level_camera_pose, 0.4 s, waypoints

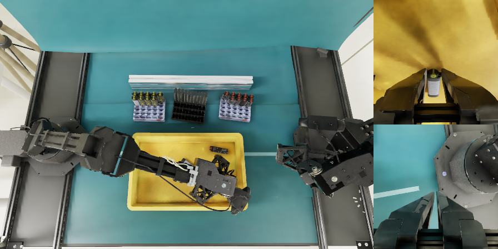R 341 634 122, 29 82 49, 96 -24 -17, 2. L 58 791 59, -27 94 19, -58 0 -81, 19. Camera 806, 1 96 29, 100 -1 0
R585658280529582549596476483002 L515698265473594519442500419019

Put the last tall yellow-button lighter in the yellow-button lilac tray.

R585658281529582549596476483001 L511681269479592533443516419004
